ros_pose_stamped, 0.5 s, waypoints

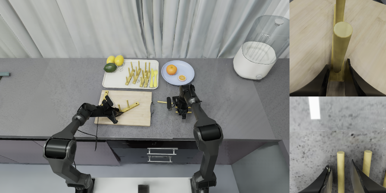R 375 -227 12, 1 0 -100, 100 -2 1, 24. L 363 132 34, 37 -60 -71, -85 -52 -1, 18. Camera -137 -38 942, 56 2 -83, 0 -100 -3
right_pose: {position: {x: 0.3751, y: -0.2268, z: 0.0124}, orientation: {x: 0.713, y: 0.701, z: 0.002, w: 0.005}}
right_gripper: {position: 0.0237}
left_pose: {position: {x: 0.3633, y: 0.1323, z: 0.0339}, orientation: {x: 0.806, y: -0.455, z: 0.333, w: 0.183}}
left_gripper: {position: 0.0176}

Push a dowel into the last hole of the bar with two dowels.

right_pose: {position: {x: 0.3732, y: -0.2268, z: 0.0093}, orientation: {x: 0.713, y: 0.701, z: -0.001, w: 0.003}}
right_gripper: {position: 0.0000}
left_pose: {position: {x: 0.3620, y: 0.1313, z: 0.0320}, orientation: {x: 0.803, y: -0.461, z: 0.330, w: 0.183}}
left_gripper: {position: 0.0000}
